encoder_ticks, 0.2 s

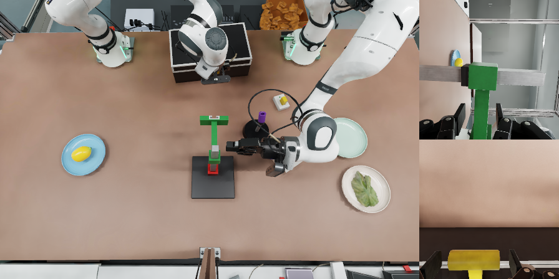R joints 53 26 13 -110 15 124 49, 186 24 108, -35 -3 -94, 11 -99 -1, 89. L joints -2 41 -20 -97 -90 109 47, 607 78 254, -6 -100 -1, 0 -1 100, 45. Camera 820 19 943, -33 -1 -94, 0 100 -1
2652,2345,2193,802,2221,3458,2611,89,2023,2519,1826,944,1029,3286,2577,45

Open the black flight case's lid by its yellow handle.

2655,2345,2191,802,2222,3458,2611,89,2023,2519,1826,944,1029,3286,2577,45
